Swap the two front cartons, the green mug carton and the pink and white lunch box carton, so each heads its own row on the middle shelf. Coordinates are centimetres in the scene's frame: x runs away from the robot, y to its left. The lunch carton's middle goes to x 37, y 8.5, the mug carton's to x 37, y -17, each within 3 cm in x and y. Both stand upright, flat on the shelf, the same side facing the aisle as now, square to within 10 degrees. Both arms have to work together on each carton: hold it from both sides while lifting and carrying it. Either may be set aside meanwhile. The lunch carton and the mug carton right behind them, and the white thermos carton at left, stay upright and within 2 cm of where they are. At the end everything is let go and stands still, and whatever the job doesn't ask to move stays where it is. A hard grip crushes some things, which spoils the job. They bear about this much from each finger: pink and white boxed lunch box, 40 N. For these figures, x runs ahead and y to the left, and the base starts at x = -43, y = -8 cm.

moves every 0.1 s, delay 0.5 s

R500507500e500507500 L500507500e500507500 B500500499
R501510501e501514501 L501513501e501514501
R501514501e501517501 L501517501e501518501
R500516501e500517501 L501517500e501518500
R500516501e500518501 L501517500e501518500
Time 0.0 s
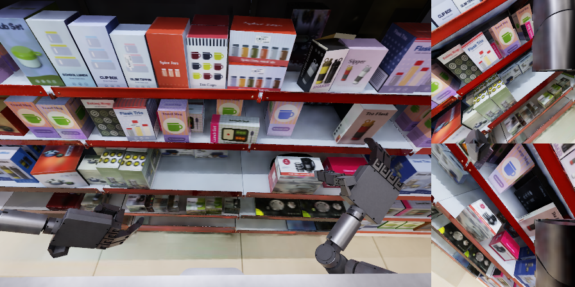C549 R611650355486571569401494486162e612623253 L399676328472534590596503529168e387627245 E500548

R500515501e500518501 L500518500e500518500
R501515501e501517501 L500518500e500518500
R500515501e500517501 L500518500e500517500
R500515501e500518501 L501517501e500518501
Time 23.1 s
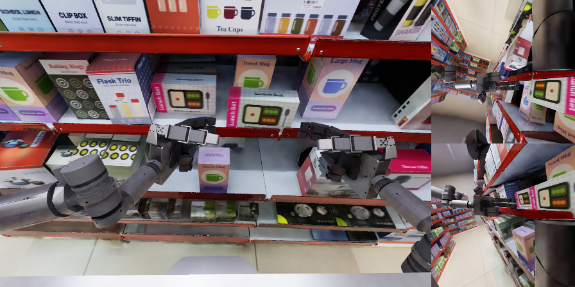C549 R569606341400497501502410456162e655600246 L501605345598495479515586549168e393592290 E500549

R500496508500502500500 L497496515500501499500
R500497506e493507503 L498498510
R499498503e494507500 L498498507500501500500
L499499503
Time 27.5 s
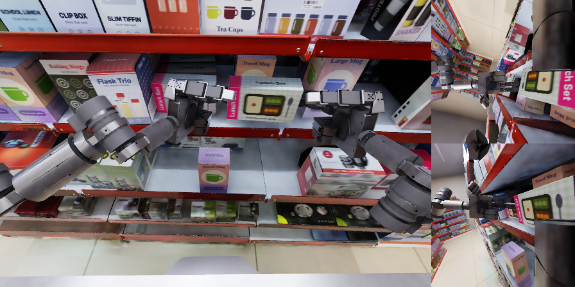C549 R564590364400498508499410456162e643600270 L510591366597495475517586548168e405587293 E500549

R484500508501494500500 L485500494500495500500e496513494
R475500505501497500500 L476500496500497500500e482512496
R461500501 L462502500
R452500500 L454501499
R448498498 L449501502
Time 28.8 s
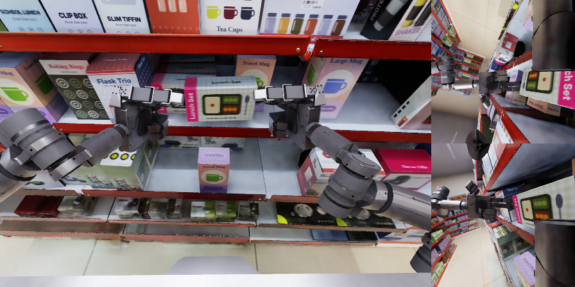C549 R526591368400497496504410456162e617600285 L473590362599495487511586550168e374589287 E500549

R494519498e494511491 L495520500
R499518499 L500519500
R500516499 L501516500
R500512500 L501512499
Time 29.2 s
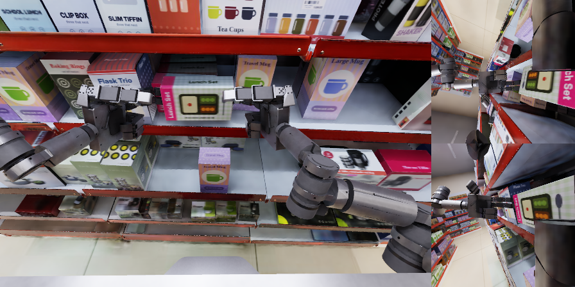C549 R510593368400497496504410456162e605600288 L456591362599496488510586551168e360587280 E500549

R500509500 L501509499
R500505499 L501505500
hold
hold
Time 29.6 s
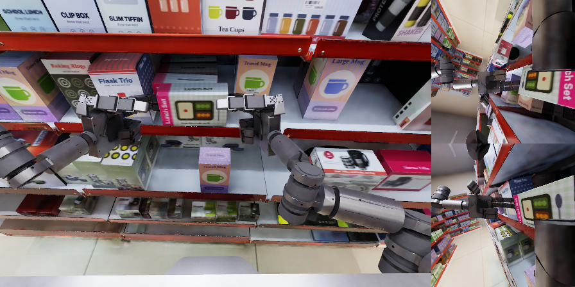C549 R508599367400497496504411455162e602602285 L455598362599495488510586551168e358589277 E500549

hold
R503500501 L497500500
R507500502 L493500501
R508500503 L490500499
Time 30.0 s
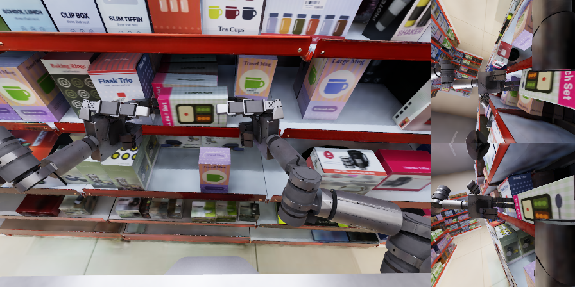C549 R508602367400497496504411455162e603603285 L455601362599496488510586550168e358591276 E500549

R506500503 L488500496
R501501501 L486500488
R496500500 L484501481
R491500500 L484501477
R488500500 L485501476
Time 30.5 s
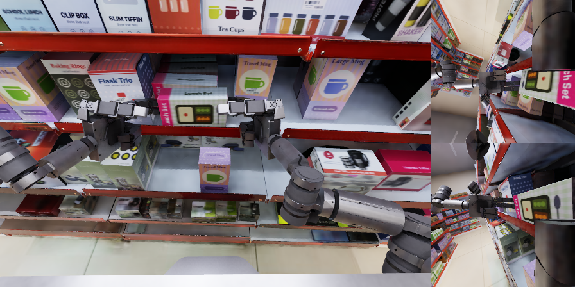C549 R510602367400497495505411455162e604603285 L453601361599495487511586550168e356589275 E500549

R488500500 L489501480
R488500500 L493501484
R489500500 L496501488
R491500500 L497501490
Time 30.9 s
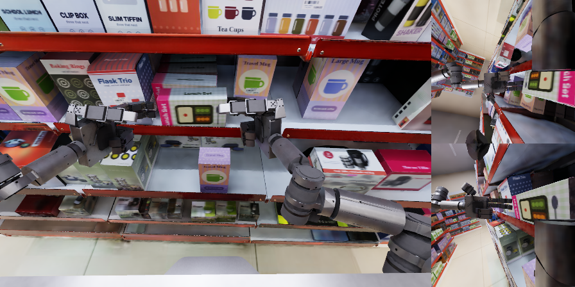C549 R509602368400497495505411456162e603603285 L448600354599495486512586550168e350587270 E500549

R495500500 L498501495
hold
hold
hold
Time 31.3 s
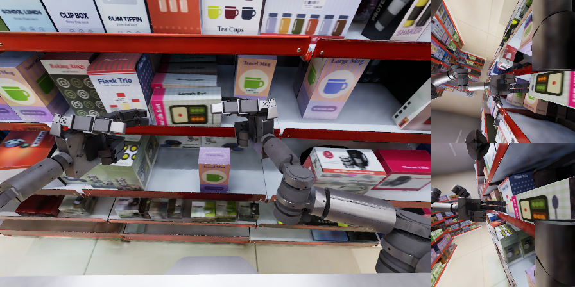C549 R503602368400498495504411455162e599602285 L444601345599495486512586550168e345584265 E500549

R506500500
R512500500
R513501494
R513502487 L500501499
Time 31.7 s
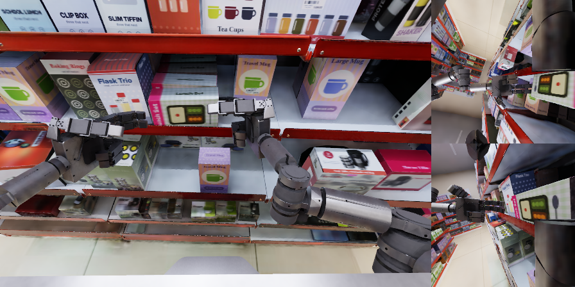C549 R503602368400497494505411455162e599602285 L444601344599495486512586550168e345584264 E500549

R509504473 L500503496
R505505462 L500505495
R504507459 L502506494e499497500
R504508459 L503507494e500498501
R505512469499499500500 L507511496
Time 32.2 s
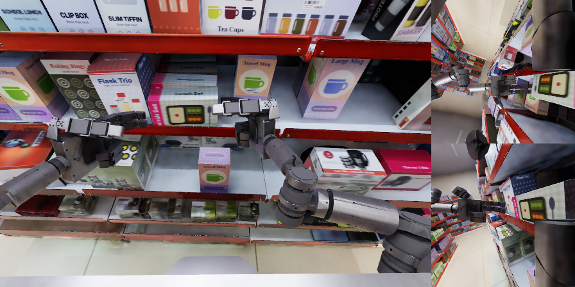C549 R507601365400497494505411455162e602604283 L444601344599495486511586550168e344584264 E500549

R506514479 L510514498500501500500
R510519490500498500500 L518518499
R511524497500497501500 L522524501500501500500
R514528501500498501500 L526527502
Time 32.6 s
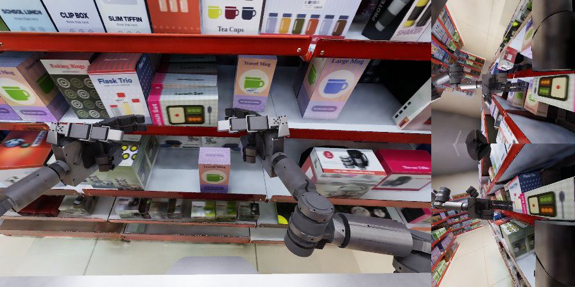C549 R509603348400497494505411455162e606610277 L444604342599495486511586550168e345585264 E500549

R516531503500498500500 L528530502499501499500
R516532503500497500500 L531530501
R516532503500497500500 L530530502499502500500
R516531503500498500500e514502489 L529530502
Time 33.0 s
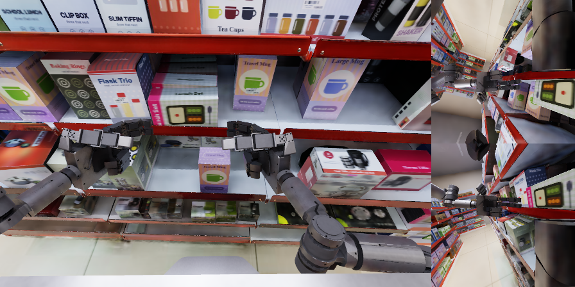C549 R513611342400496491508411455162e613613271 L451611343599495485512585551168e351592265 E500549

R516531503500498500500e512501490 L530529503500501499500
R514528503499498501500 L527526502
R512524503500498500500 L522523501
R508516502 L515515500
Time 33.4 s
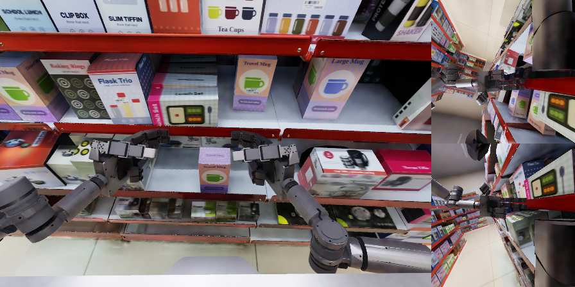C549 R519624343401494487511411456162e621613268 L463624344598495483513586550168e362604265 E500549

R505510501500499500500 L509509500500501499500
R503504500 L505504500
hold
hold
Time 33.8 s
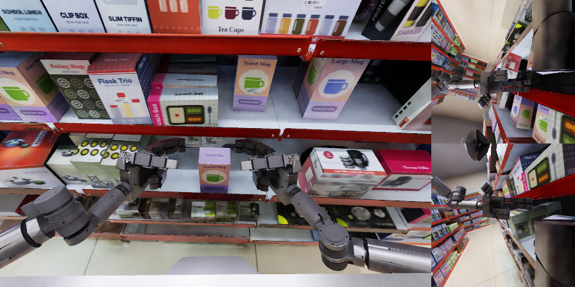C549 R525636345402493483514411456162e626613266 L475636345598495482514586549168e374612264 E500549

hold
hold
R500505500 L500504501
R500509501 L500509501
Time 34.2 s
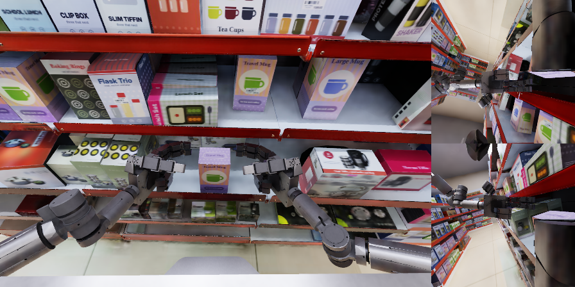C549 R526638344402493482515411457162e627613265 L477638345598494481515586549168e378614264 E500549

R500518500 L500518500
R500525500 L500525500
R500527500 L500528499
R501530500 L500530499
R499530500 L500530500
R499530500 L500529500
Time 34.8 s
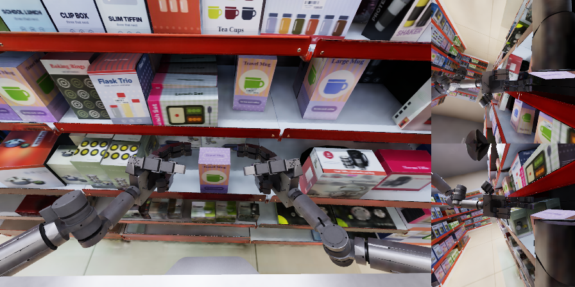C549 R527642345402493483514411456162e626613266 L477642345598494481515585550168e380615262 E500549

R498525500 L501525500
R498521499 L502522499
R494514500 L507514499
R488506500 L512507499
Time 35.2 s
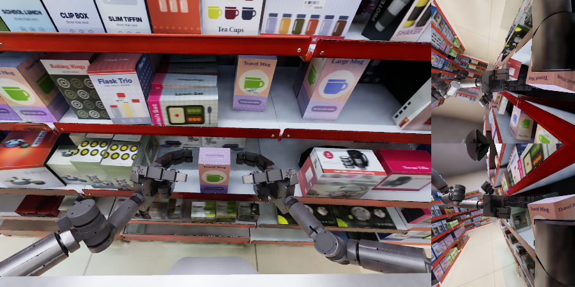C549 R527656345402492483514411457162e620614266 L477656346598494481515585550168e388619257 E500549

R488502500 L511502499
R490500500 L509501499
R495499500 L505500500
hold
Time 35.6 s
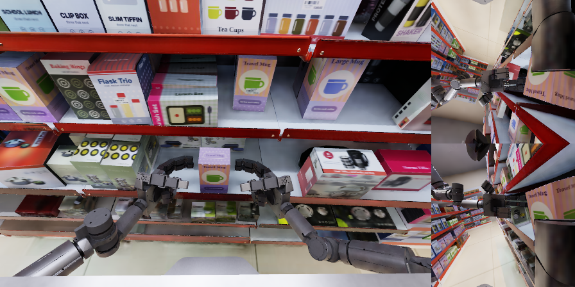C549 R525664345402493483514411457162e614615267 L479664345598495481514586550168e396621254 E500549

hold
hold
R496501499 L503500499
R493501498 L506500498
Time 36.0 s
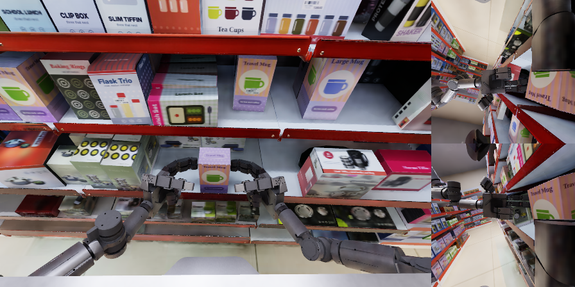C549 R522664345402493483514411457162e610616268 L482664345598494481515585550168e400621253 E500549

R491500496 L509500496
R488499495 L511500494
R491497496 L509498495
R494496497 L506497496
R496488499 L504488498
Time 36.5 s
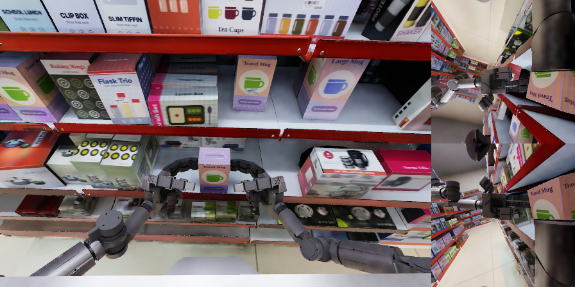C549 R521664345402493483514411456162e609616267 L483663346598494482515585550168e401621253 E500549

R498481499 L502480499
R500477499 L501477499
R500476499 L501476499
R499482500 L501481499
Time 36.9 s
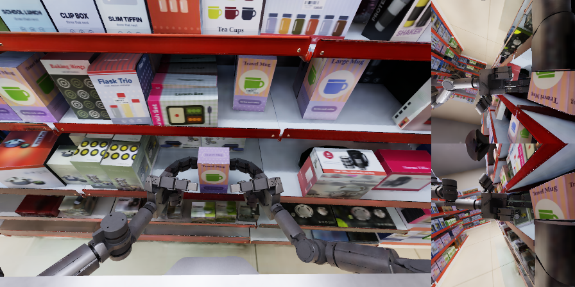C549 R518663344402493484513411456162e609616267 L485663344598495483513586550168e401621253 E500549

R499488500 L501487500
R499494499 L501494499
R499498499 L501498499
hold
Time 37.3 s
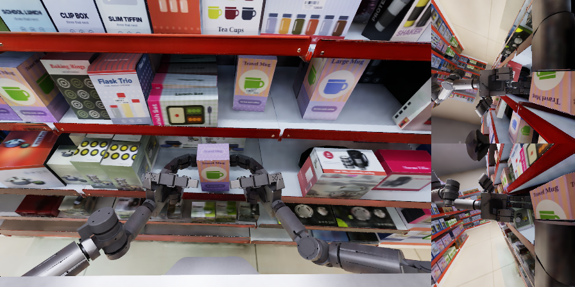C549 R518653344402493484513411456162e613616266 L485654344598494483514586549168e395621254 E500549

hold
R500498494 L501498494
R501497489 L502497489
R503491483 L505491483
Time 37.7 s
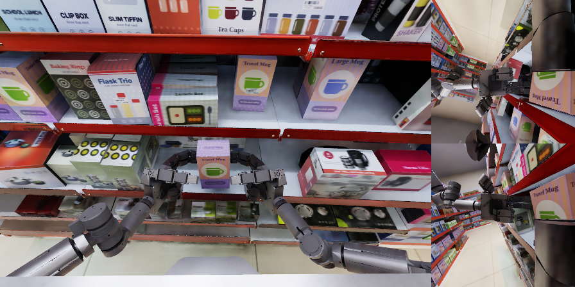C549 R518651344402493484514411456162e615616265 L485652344598494483514586549168e393620255 E500549

R505485479 L507485478
R508476484 L510475484
R511469491 L512468491
R514458497 L515457496
R516450499 L518449497
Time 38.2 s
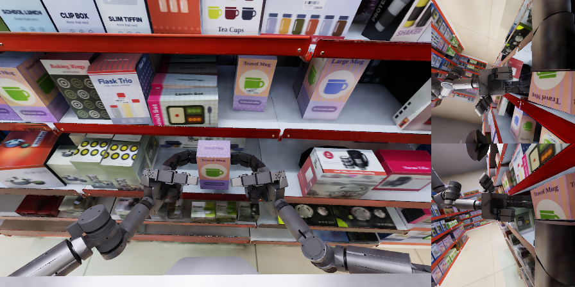C549 R519648339402493484513411456162e619617262 L486648339598495483513586550168e391621254 E500549

R517447499 L519445498
R517446499 L519445499
R517447499 L519445499
R516446499e509493506 L519444499
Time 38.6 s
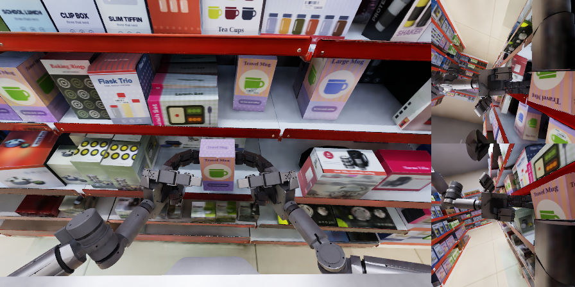C549 R524633335402494484513411457162e627616259 L492634336598495483513586549168e392620257 E500549

R516446499e506493509 L519444499
R517446499 L519445498
R516445499 L519444498
R516445499 L519444498
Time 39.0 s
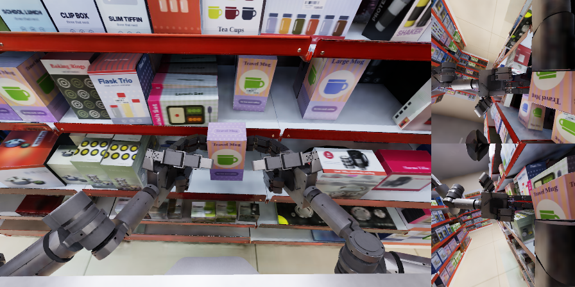C549 R531613335402494484513411457162e633613260 L499614336598495483513586549168e398617264 E500549

R515449500 L517449500
R513455501e493488524 L516454501
R511466508e494491518 L513467507
R510475515 L512477514500500500500
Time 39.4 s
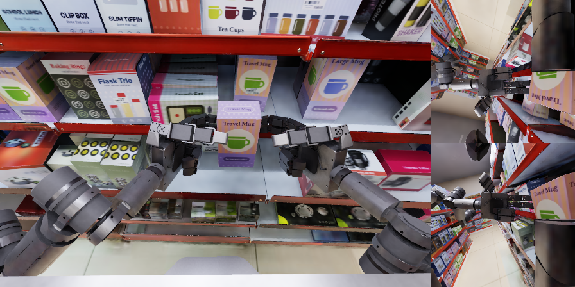C549 R540588335401493484513410457162e635608267 L507588336598495483513586549168e412609273 E500549

R510486525 L511487524
R509493533500499500500 L511493532
R510498537 L510498536500499500500e500479516
R511499539e499496505 L510500537e499477517
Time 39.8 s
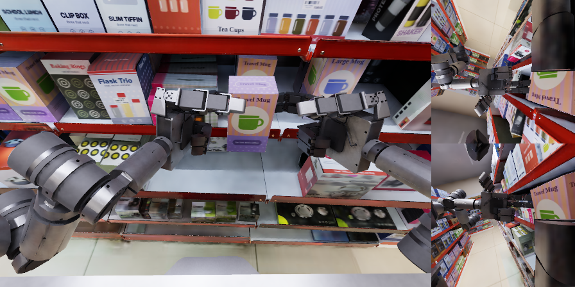C549 R545572337402493484514411457162e635603275 L513572338598494483514586549168e422601279 E500549

R510500538e497496506 L510500537
R509500537500499500500 L509500536
R507505528 L506506527
R505510520 L505510518500499500500
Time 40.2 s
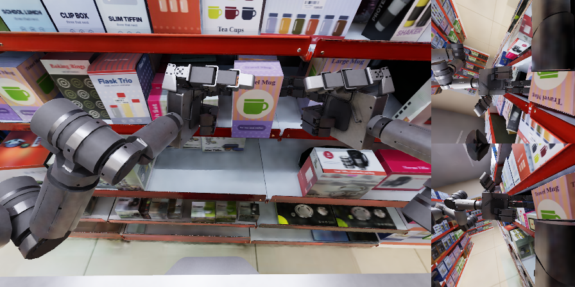C549 R549569351402493483514411458162e637598279 L517569351598493484514586548168e425593283 E500549

R502517510 L503517510e497497503
R501521502 L502521502e492502503
R500520500 L501519500
R499516500 L500515499
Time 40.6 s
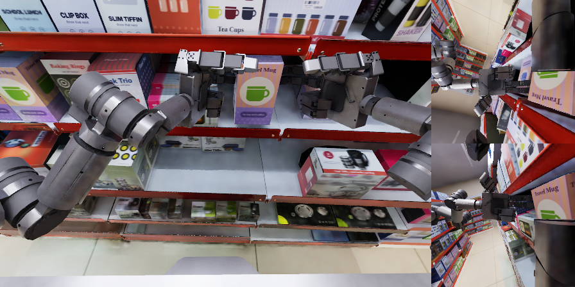C549 R553570367402493482514411457162e637597280 L521571367599494484513586549168e426586287 E500549

R499512500 L500512499
R499510499 L501509500
R500505499 L501505500
Le497497503
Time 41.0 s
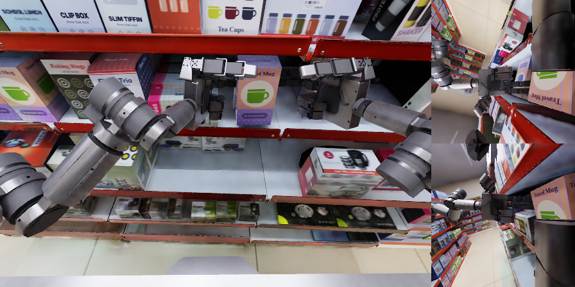C549 R553578368402493482514411457162e636599278 L521578368599494485513586549168e425586288 E500549

Le497497503
hold
hold
hold
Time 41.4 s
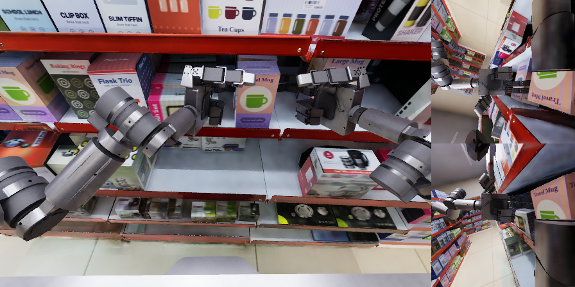C549 R553581368402493482514411457162e636601277 L521581369599494485513586549168e425588287 E500549

R503500501 L497499500
R507500502 L493500501
R511500502 L489500502
R514500502 L486500503
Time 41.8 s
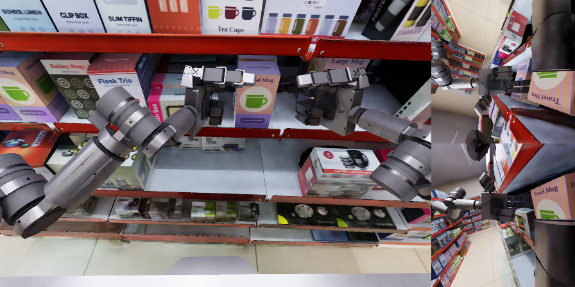C549 R554581368402493482514411457162e637601276 L521581369599494485513586549168e423587288 E500549

R516500499 L484500500
R516500495 L484500495
R511501486 L490500486
R505500478 L496501477
R502500466 L498501466e492509497
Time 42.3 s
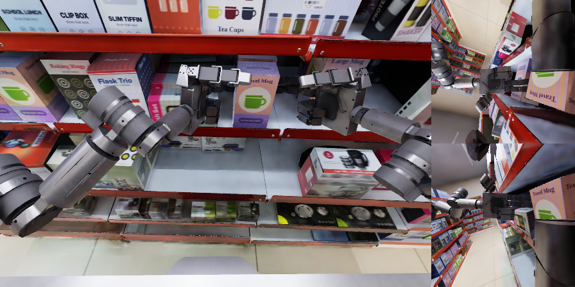C549 R557581369402493480515411457162e639600274 L517580368598493484514585550168e419589289 E500549

R502501458 L498500458e493509496
R502503456 L499501456
R501504456 L500503456
R500511464 L500511464
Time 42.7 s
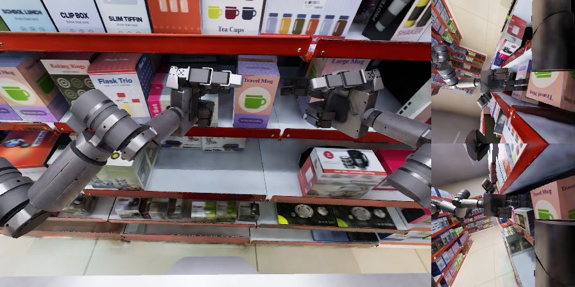C549 R561581363402493480515411457162e644601269 L513580363598494484514586550168e415592288 E500549

R501520473 L500519472
R501532482 L500531482
R501541490 L500540489
R501543496 L500541495
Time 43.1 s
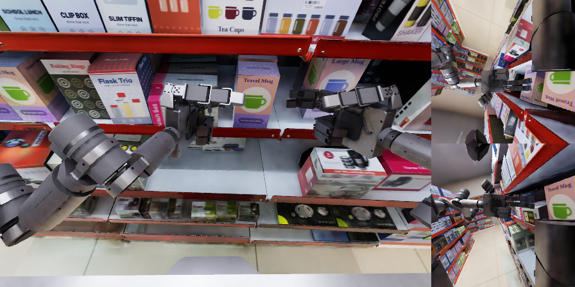C549 R562581344402493480515411457162e647604257 L512581344599494484513586550168e413597285 E500549

R501542499 L500540499
R500529500 L501528499
R500517500 L500517499
R500507500 L500507499
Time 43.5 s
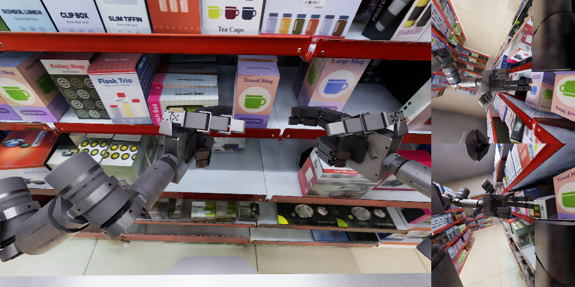C549 R563593336402494480514411456162e648608243 L513592335598493483514585550168e412603280 E500549

hold
hold
hold
hold
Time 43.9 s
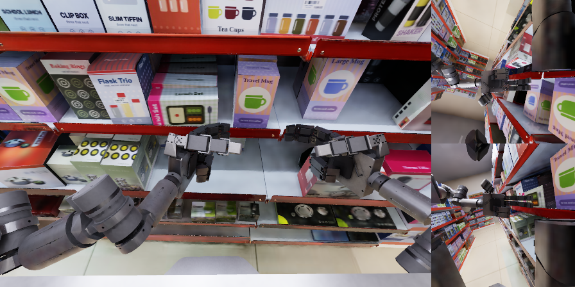C549 R563606336402494480514411457162e644612235 L513605335598494484514586550168e409607276 E500549

hold
hold
hold
hold
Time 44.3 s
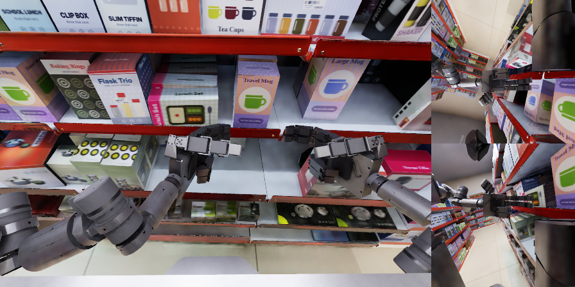C549 R563606336402494480515411457162e644612234 L513605335598494483514586550168e409608276 E500549

hold
hold
hold
hold
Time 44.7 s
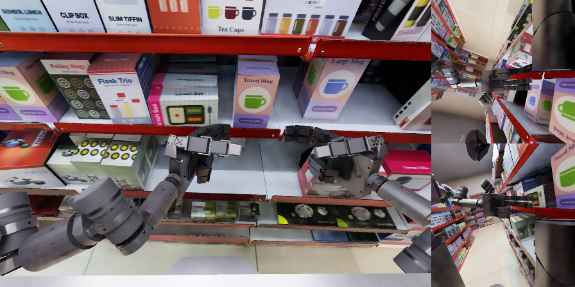C549 R563606336402494480515411457162e644612234 L513605335598494483514586550168e409608276 E500549

hold
hold
hold
hold
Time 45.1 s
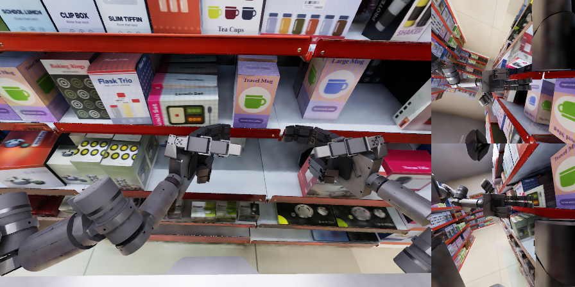C549 R563606336402494480515411457162e644612234 L513605335598494483514586550168e409608276 E500549

done
